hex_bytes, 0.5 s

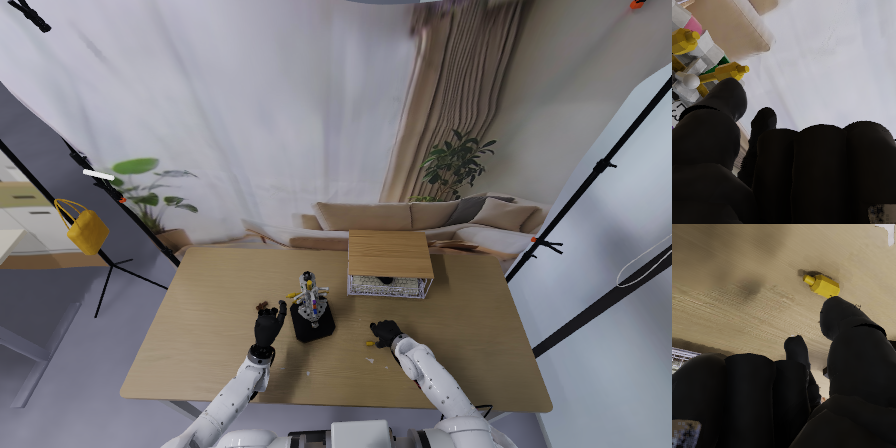R 181 1203 479, -49 87 -2, 5 0 -100, 28, tips 0 -126 207, 10 -158 200, -20 -127 106, -7 -125 94, 13 -116 90. L -175 996 507, 46 22 86, -8 -96 28, 19, tips -13 139 205, 4 161 198, -19 130 105, -5 128 94, 12 123 87. Camera 1270, 1 74 67, 100 -1 0

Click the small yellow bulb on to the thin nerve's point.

8C77F1A7F8078027FCACF800800800800800800800800800800800800800800800800800800800800800C2C800800800800800800800800800800800800800800800
